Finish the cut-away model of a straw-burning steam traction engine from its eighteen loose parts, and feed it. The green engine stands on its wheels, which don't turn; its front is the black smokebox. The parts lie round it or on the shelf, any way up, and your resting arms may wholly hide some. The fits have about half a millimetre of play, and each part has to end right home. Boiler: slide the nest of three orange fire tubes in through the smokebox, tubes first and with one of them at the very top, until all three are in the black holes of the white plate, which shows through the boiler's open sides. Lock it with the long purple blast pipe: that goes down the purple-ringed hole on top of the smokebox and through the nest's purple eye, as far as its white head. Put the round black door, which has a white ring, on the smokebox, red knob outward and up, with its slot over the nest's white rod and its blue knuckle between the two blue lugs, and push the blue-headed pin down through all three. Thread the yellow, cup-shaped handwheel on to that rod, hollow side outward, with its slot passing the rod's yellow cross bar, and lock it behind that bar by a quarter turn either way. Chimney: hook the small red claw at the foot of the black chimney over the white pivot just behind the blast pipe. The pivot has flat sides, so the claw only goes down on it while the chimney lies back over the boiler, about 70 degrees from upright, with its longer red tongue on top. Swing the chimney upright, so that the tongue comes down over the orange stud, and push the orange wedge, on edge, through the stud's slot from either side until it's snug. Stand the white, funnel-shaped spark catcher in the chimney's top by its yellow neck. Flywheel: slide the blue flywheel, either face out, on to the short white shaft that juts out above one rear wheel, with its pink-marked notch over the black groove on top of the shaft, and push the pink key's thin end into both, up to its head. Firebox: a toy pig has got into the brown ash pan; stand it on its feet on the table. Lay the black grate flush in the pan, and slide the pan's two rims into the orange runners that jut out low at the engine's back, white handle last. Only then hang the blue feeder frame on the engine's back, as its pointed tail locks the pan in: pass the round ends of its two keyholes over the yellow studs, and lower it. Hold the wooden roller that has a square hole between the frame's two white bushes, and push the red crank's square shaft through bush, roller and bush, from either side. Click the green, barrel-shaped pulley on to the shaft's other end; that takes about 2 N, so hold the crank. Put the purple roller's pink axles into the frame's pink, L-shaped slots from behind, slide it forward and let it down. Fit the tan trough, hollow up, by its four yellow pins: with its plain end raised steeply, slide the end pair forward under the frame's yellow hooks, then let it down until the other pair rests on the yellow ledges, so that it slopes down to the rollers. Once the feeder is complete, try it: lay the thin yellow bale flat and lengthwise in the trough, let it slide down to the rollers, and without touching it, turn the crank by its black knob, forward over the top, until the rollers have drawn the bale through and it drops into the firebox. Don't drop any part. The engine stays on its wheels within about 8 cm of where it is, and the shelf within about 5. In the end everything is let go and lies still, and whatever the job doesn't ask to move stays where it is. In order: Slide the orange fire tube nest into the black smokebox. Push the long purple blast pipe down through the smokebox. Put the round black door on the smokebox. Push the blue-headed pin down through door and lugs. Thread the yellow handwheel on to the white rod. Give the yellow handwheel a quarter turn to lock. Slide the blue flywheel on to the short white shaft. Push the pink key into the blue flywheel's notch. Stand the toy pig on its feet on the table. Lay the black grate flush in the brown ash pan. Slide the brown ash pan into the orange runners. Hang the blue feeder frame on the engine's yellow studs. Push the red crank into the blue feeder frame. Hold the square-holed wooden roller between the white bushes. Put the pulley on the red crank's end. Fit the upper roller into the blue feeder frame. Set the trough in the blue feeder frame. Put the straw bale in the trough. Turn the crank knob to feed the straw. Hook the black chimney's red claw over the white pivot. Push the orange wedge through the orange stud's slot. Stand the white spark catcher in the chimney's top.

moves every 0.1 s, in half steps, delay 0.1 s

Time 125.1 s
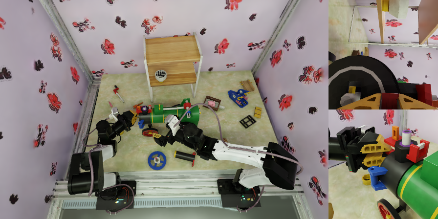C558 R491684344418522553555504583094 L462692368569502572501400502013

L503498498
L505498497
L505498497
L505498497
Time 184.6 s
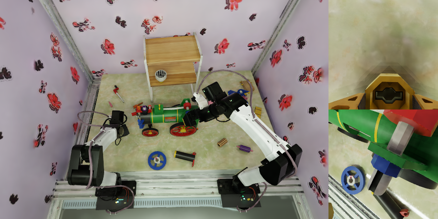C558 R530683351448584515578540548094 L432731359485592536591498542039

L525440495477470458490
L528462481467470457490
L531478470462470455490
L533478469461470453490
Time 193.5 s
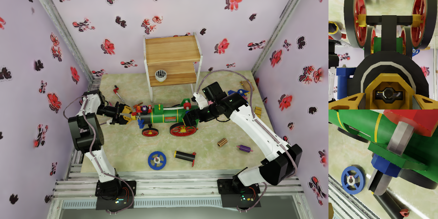C558 R530683351448584515578540548094 L455701367588548503497499600039

L503500501
hold
hold
L503500501
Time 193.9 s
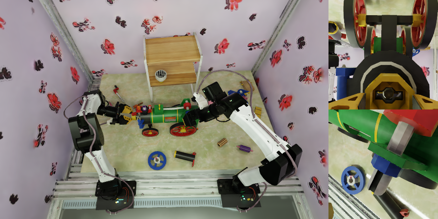C558 R530683351448584515578540548094 L456701367588548503497499600039

hold
L504500500
hold
hold
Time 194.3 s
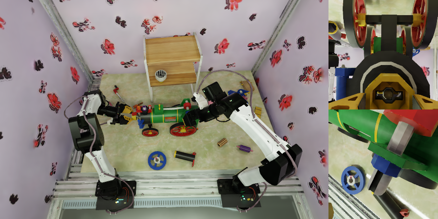C558 R530683351448584515578540548094 L456701367588548503497499600039

L503500501
L504500500
L507500500
L504500500
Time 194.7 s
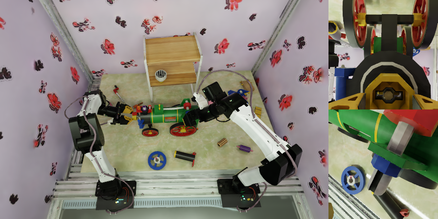C558 R530683351448584515578540548094 L457701367588548503497499600039

hold
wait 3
L501500502
hold
hold
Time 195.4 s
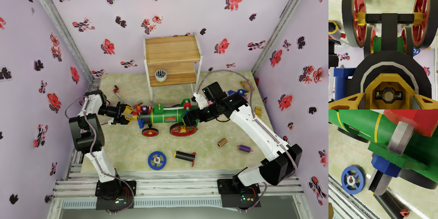C558 R530683351448584515578540548094 L457701367588548503497499600039

L503500501
hold
hold
L503500501
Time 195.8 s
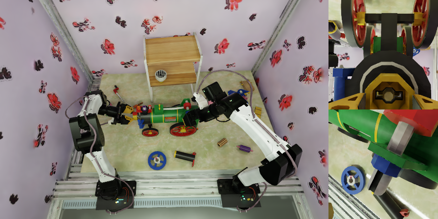C558 R530683351448584515578540548094 L457701367588548503497499600039

hold
L503500501
L503500501
L503500501
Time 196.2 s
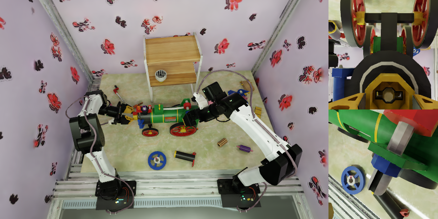C558 R530683351448584515578540548094 L458701367588548503497499600039

L504500500
L504500500
L506500499
L507500500
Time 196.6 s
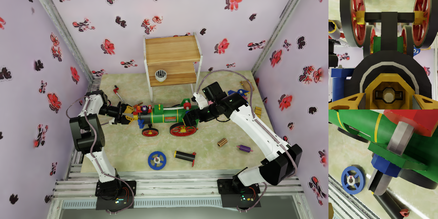C558 R530683351448584515578540548094 L458701367588548503497499600039

L507500500
L508500502
L508500502
L510500501
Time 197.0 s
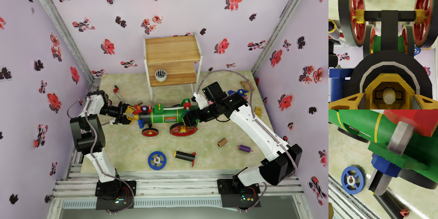C558 R530683351448584515578540548094 L460701367588548503497499600039

L508500502
L505500501
hold
hold
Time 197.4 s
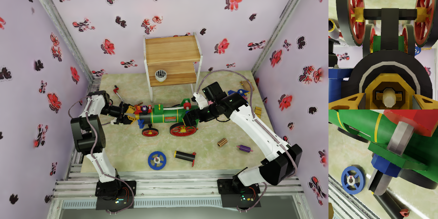C558 R530683351448584515578540548094 L461701367588548503497499600039

hold
hold
L498500501514500501490
L496498500527500503490
L496500500537500504490
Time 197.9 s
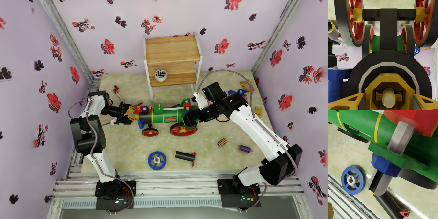C558 R530683351448584515578540548094 L461701367587549506497494600039

L497500502540500504490
L496502505540500502490
L496502505540500502490
L496502505542500501490
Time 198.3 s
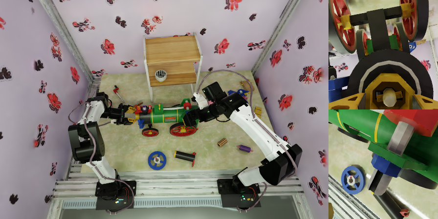C558 R530683351448584515578540548094 L461701367586548516496474596039

L496502505543502502490
L496502505543502502490
L496502505543502502490
L496502505533502501490
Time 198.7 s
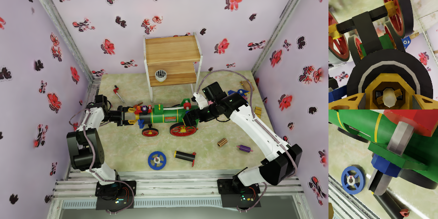C558 R530683351448584515578540548094 L461701367586544526497454589039

L496500505520502502490
L496500505510502501490
L498502504507502500490
L495500503507502500490
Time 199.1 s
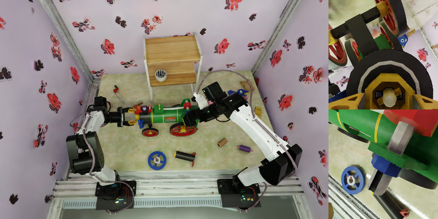C558 R530683351448584515578540548094 L461701367586543528497450586039

L496500505507502500490
L497500502507500500490
L498500504
L497502502
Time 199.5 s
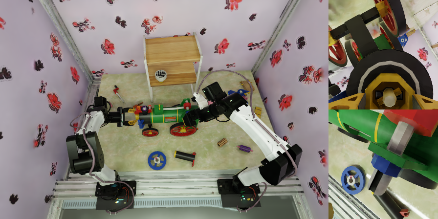C558 R530683351448584515578540548094 L461701367586543529497448585039

L497500502
hold
L502500499500502500514
L505500497500502500514
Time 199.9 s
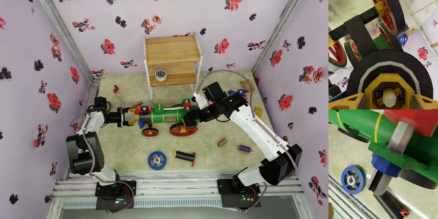C558 R530683351448584515578540548094 L461701367586542529498447585039

L499500491496500500513
L493500488493500500500
L486496480490500499500
L481492476487500498500
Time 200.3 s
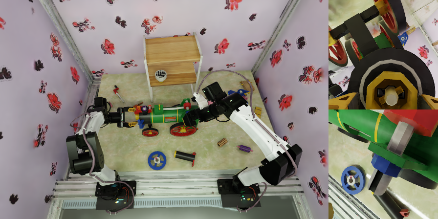C558 R530683351448584515578540548094 L461701365586542528498447585052

L483490482490500499500
L484488489493500500500
L484488496497500502500
L479488501
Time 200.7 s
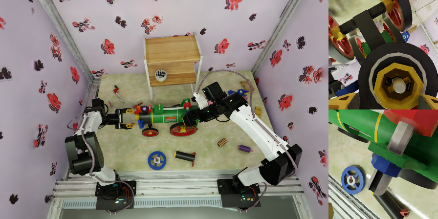C558 R530683351448584515578540548094 L458700363587541527498448586052

L478486506499498503500
L479488508
L479492508497498502500
L482494506
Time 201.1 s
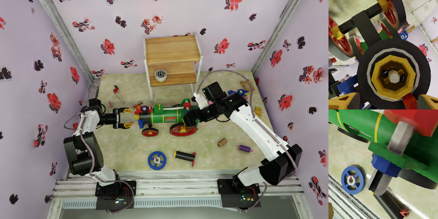C558 R530683351448584515578540548094 L456697364586542529498446584052

L487498505
L491502505493498500500
L493504504493498500500
L494504506493498500500
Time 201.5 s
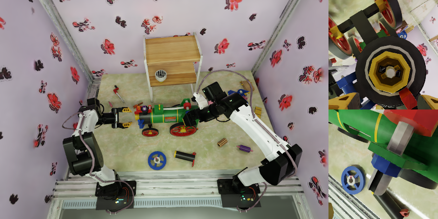C558 R530683351448584515578540548094 L455697363586542530498445583052

L494504506493498500500
L494504506493498500500
L495504503494498501500
L498504501
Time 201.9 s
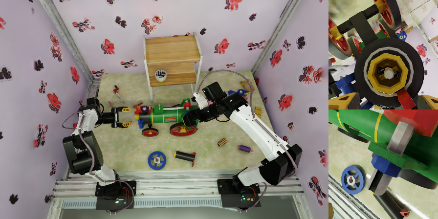C558 R530683351448584515578540548094 L454697364586542529497446584052

hold
hold
hold
hold
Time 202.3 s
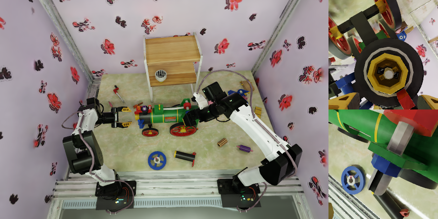C558 R530683351448584515578540548094 L454697364586542529497447585052

hold
hold
hold
hold
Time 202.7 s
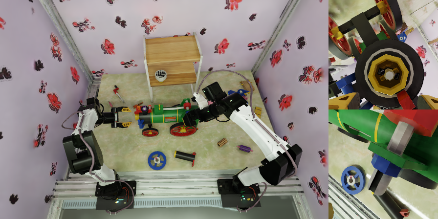C558 R530683351448584515578540548094 L454697364586543529497448585052

hold
hold
hold
L505500497486502496500
L512502493470502492500
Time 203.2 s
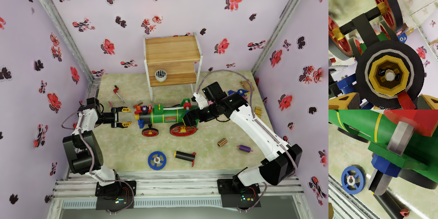C558 R530683351448584515578540548094 L454697364585543529497448586052

L515504494456502489500
L520508491446502488500
L523508491442502485500
L523506489441502486500
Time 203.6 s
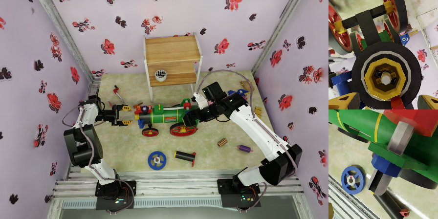C558 R530683351448584515578540548094 L455698366588544520496466594052

L524508493441502486500
L524508497444500487500
L526510496456500489500
L527510491467500491500
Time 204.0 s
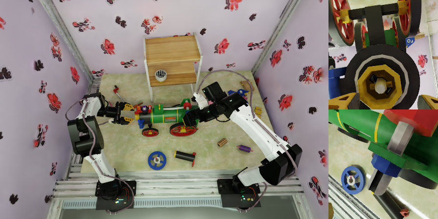C558 R530683351448584515578540548094 L458700369590543510495487599052

L526508489478500494500
L521504492484500496500
L524506490485500495500
L529506490488502495500
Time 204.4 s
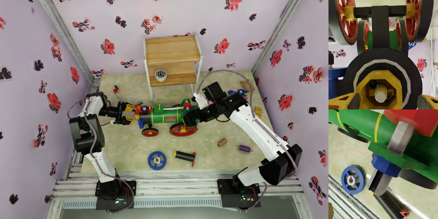C558 R530683351448584515578540548094 L459701368590543508494494600052

L535508489490504494500
L537508488491504493500
L536508486494506494500
L536506486496506493500
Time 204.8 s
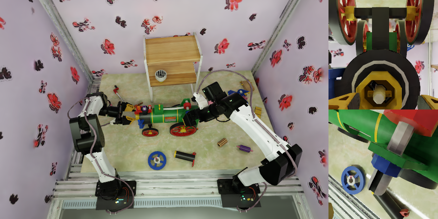C558 R530683351448584515578540548094 L459701369590544508492497600052

L536506486496506493500
L535504484496506493500
L535504484498508492500
L535504484498508492500
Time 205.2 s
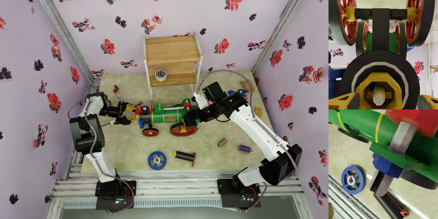C558 R530683351448584515578540548094 L459701369590544508492498600052

L535504484498508492500
L535504484498508492500
L535504484498508492495
L535504484498508492495
L535504484498508492490
L533502485498506492490
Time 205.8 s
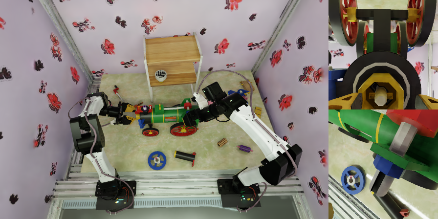C558 R530683351448584515578540548094 L459702369589544508493498600045

L533502485498506492490
L531500486499506491490
L531500489499506491490
L531498489499506491490
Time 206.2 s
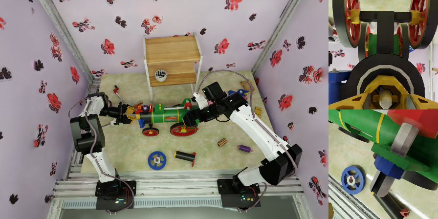C558 R530683351448584515578540548094 L459702368589545507493499600030

L532496491499504491490
L532496491500504488490
L528496488498504489490
L529494485496504489491
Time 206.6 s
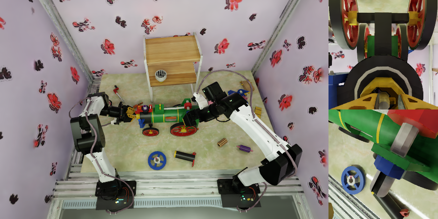C558 R530683351448584515578540548094 L460703369589545507493497600016

L529494485497504490492
L523494489498502489494
L522494490498502489495
L522494490498502489495
